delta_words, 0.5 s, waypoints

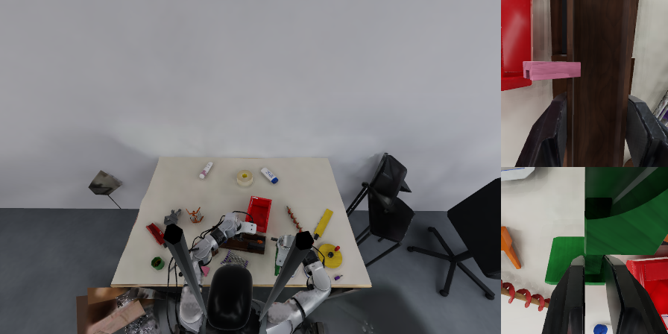R 148 976 354, -10 96 27, -98 -15 17, 12. L -30 982 400, 24 97 -3, -14 0 -99, 37. Camera 1061, 1 76 65, 100 -1 0

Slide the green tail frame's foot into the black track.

R right 5 up 68 near 37 tipnear 3 cw 13 tipleft 34 close 12 L right 0 close 37
